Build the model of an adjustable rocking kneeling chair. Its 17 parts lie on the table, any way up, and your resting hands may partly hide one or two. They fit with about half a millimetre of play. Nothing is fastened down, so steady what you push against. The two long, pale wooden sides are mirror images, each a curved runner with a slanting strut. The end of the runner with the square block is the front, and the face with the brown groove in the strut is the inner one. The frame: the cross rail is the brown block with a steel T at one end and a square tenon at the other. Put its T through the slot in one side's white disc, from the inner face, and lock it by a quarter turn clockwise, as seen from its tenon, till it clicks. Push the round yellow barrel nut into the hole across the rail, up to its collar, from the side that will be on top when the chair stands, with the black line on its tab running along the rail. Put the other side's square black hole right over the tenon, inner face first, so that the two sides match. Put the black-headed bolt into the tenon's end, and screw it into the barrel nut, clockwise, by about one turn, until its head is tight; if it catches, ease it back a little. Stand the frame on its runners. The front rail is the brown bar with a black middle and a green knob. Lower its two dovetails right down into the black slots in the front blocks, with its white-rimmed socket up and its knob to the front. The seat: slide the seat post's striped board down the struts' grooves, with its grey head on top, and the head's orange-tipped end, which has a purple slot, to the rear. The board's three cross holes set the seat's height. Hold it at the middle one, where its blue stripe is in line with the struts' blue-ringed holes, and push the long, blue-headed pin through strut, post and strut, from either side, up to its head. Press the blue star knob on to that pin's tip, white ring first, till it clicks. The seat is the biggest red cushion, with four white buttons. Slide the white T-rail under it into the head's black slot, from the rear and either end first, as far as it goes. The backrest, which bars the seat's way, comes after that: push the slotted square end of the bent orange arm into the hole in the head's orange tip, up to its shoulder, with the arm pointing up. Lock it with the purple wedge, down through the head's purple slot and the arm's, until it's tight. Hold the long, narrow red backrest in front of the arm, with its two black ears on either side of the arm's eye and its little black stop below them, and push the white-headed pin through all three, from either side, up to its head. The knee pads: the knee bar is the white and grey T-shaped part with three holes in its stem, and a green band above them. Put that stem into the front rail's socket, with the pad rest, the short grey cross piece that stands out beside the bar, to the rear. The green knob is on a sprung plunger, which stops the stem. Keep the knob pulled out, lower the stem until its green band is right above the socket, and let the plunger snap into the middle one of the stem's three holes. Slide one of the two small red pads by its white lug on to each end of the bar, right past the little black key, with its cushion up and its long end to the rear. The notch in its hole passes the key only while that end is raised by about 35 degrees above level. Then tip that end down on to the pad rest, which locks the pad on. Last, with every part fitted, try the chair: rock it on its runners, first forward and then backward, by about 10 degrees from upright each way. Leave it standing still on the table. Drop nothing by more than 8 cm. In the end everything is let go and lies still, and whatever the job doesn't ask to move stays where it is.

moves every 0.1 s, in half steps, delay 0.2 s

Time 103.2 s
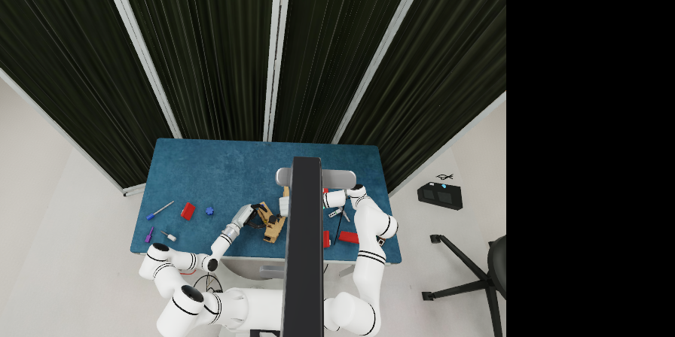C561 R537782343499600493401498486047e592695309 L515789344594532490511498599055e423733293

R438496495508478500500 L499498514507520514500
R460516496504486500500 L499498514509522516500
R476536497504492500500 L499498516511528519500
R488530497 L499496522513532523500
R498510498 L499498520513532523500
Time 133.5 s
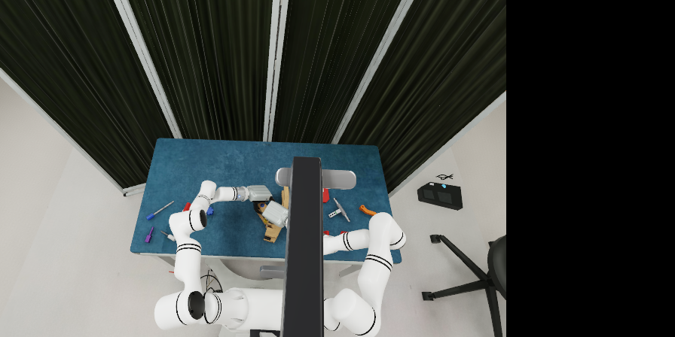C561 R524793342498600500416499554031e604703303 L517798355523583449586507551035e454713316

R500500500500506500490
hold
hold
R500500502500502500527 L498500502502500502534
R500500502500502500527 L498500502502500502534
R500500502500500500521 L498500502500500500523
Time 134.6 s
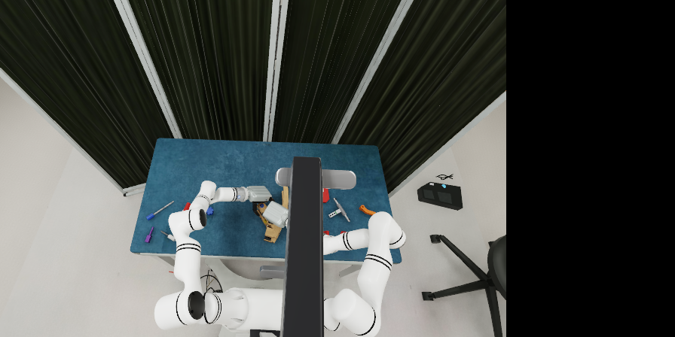C561 R525793342501600500416500555045e604702304 L516798355522583449586508551055e454712316

R496496500
R496498500
R496498500
R496472500 L497476514
R496448500 L489456527
R501434488508500504500 L493444524508500496500
R509436472512498505500 L500446508512498491500
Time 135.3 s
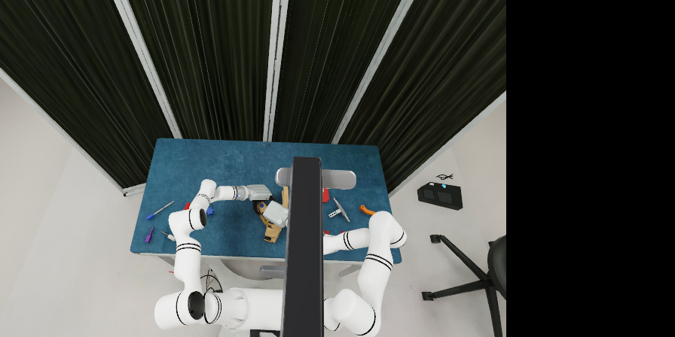C561 R525789341501600500416501555045e605699303 L516794358523583449585508551055e452709316

R516450451514498507500 L516446493511492485500
R523460447516498507500 L522448493515488481500
R523468443514498509500 L521456487515488481500
R538472456514498507500 L523450483517486479500
R550476464512498507500 L529442477519486477500
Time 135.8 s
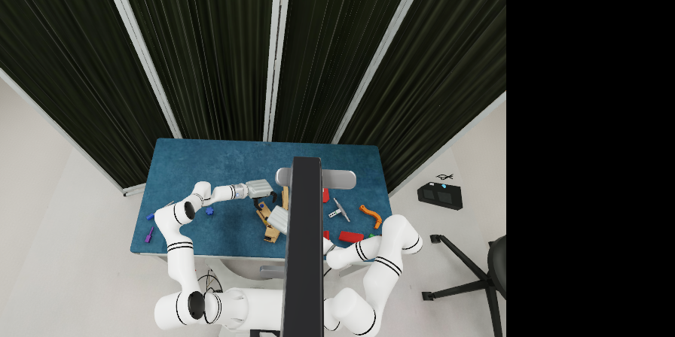C561 R529777330495599512415489552045e613695296 L519782356534586462584490554055e443699316

R537486480508500504500 L519458485509488484500
R542500502 L505476474505492488500
R555506517498500498500 L498486454510494492500
R563512523500500494500 L502486450506496490500
R559512525500500494500e513472473 L497494472504496500500
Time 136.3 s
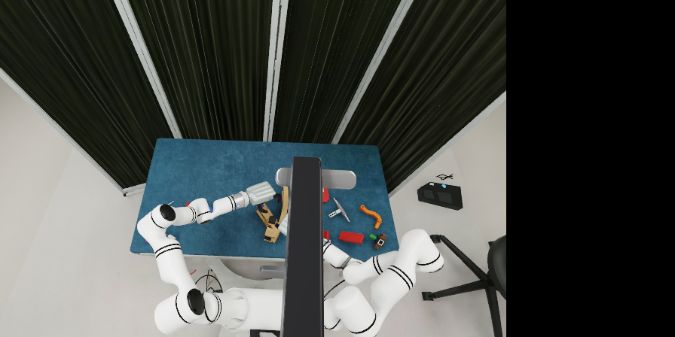C561 R540775327491598515416484552045e622694286 L524774347547585477578472556055e431699312

R561516529496500494500 L495502482508498510500
R568516537496500494500 L495506482509498514500
R568514537498498494500 L496510492509496516500
R568516535498498492500 L498510500509496518500
R566516533498498492500 L500510504511498519500
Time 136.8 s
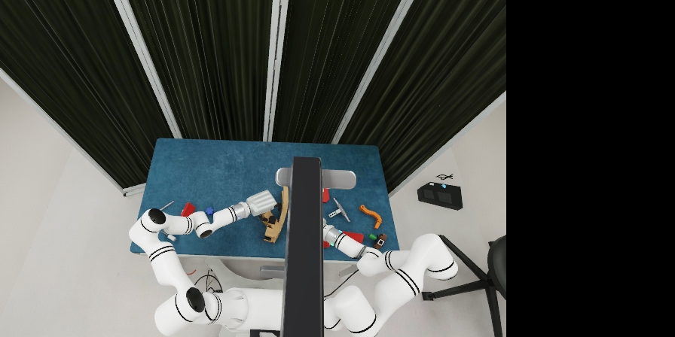C561 R556779334493599510416489554045e623687282 L523775342540591486579474555055e427699310

R564514533498498494500 L500510504511498519500
R564516535498498494500 L500510502509498520500
R564516535496500494500 L498512502511498519500
R560516531496498494500 L500510504513498521500
R558516531496498494500 L498512504511496519500
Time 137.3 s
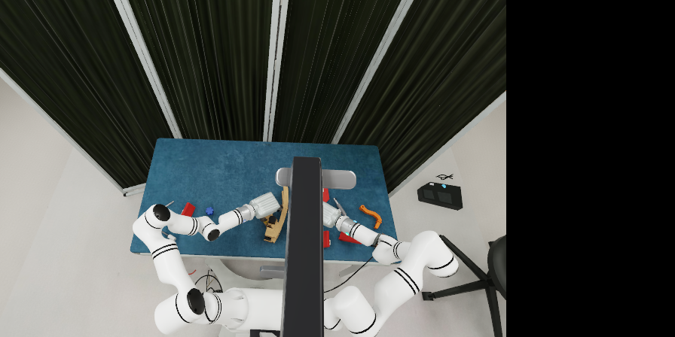C561 R575783343497600504417496555045e622685284 L523778343520598499583484553055e433694312

R551516528 L500508504509498516500
R535512518498498496500 L498508504507498512500
R512506507 L500512504511498519500
L498518504517498529500
R496500500 L502518502520498531500
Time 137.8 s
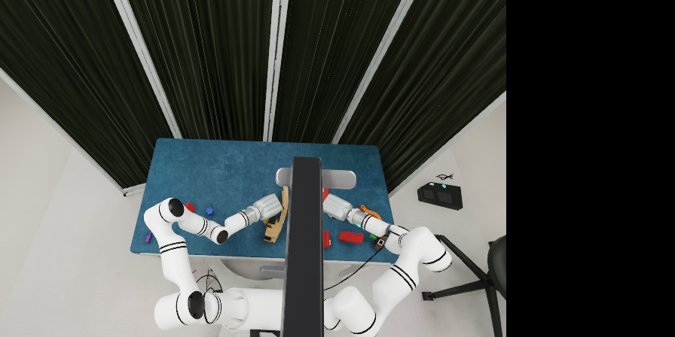C561 R584786347501600501417500556045e620687286 L522781345505600508585491553055e444689315

L500518504520498531500
L498520504511498519500
R496500498 L498520502504498506500
R496500498 L494518506
L494516504502500502500
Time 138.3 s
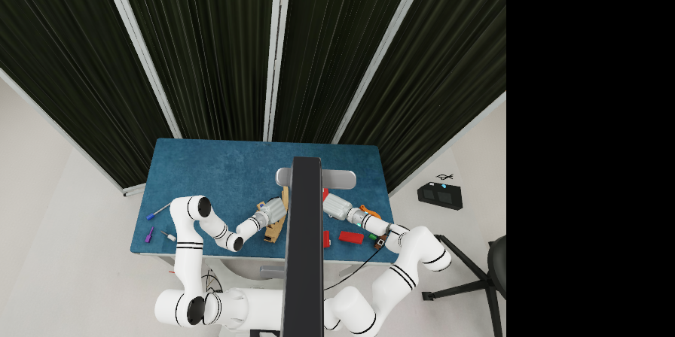C561 R584786347501600501417500555045e620687287 L522785346485597521585502553055e460687317

L496514504
L496514504502500504500
L496512504
L498506502
hold
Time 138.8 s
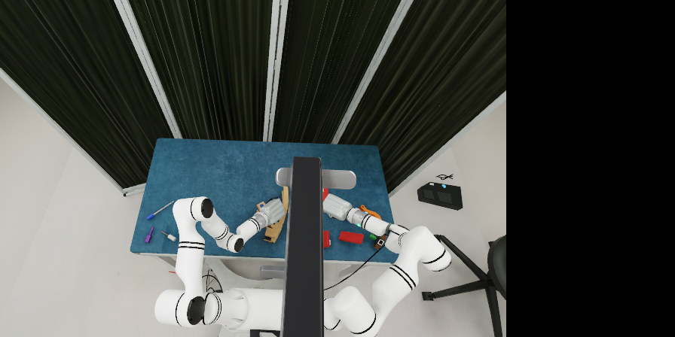C561 R584786347500600501417500555045e620687287 L521789346483596522585503553055e461690317

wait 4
L494512508496498498500
L493524512492498496500
L492520508494500498500
L496518500
L498518500
